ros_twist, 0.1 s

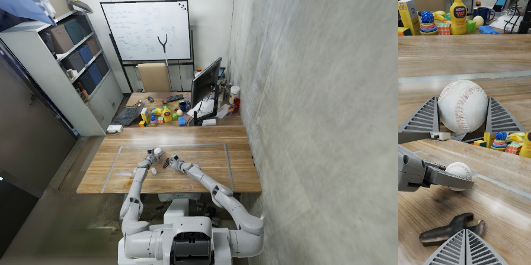R 685 245 33, 58 56 -60, 69 -73 -1, 0. L 793 374 38, 83 -7 -55, -9 -100 0, 76. Camera -113 -42 1262, 68 2 -73, 0 -100 -3

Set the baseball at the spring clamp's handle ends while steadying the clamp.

right_twist: {linear: {x: 0.001, y: 0.003, z: -0.005}, angular: {x: 0.00, y: 0.00, z: 0.00}}
right_gripper: {position: 0.000}
left_twist: {linear: {x: 0.000, y: 0.004, z: 0.085}, angular: {x: 0.00, y: 0.00, z: 0.00}}
left_gripper: {position: 0.060}
